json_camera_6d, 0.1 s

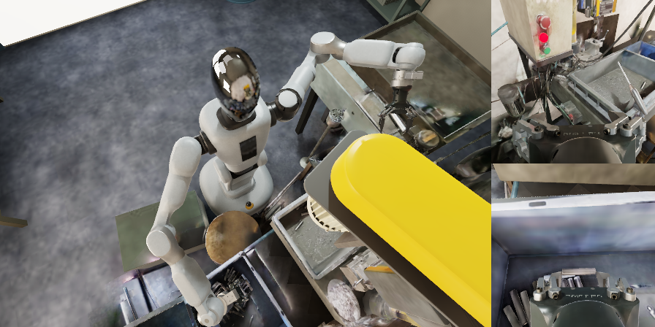R 12 611 1225, 50 10 86, 50 78 -38, 57. L 624 -129 1034, -2 97 25, -100 -3 4, 102. Camera 1212, 0 -36 -93
{"right": {"position": [0.012, 0.611, 1.225], "rotation": [0.703, -0.624, -0.342, 0.503, 0.775, -0.382], "gripper": 0.057}, "left": {"position": [0.624, -0.129, 1.034], "rotation": [-0.045, 0.248, -0.968, -0.999, -0.034, 0.038], "gripper": 0.102}}

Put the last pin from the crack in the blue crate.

{"right": {"position": [0.012, 0.612, 1.233], "rotation": [0.702, -0.625, -0.343, 0.503, 0.775, -0.384], "gripper": 0.016}, "left": {"position": [0.624, -0.129, 1.034], "rotation": [-0.045, 0.248, -0.968, -0.999, -0.034, 0.038], "gripper": 0.102}}
